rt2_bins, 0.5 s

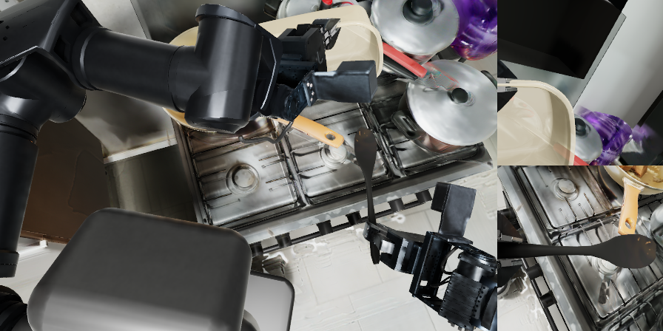R 234 -300 201, 39 31 -87, 7 -95 -31, 17. L 523 -137 384, 89 -38 -26, -41 -37 -84, 3. Camera 118 -78 856, 29 5 -96, 19 -98 0

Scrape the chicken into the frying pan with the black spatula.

0 116 119 127 127 127 113 255 129 115 130 123 141 122 255
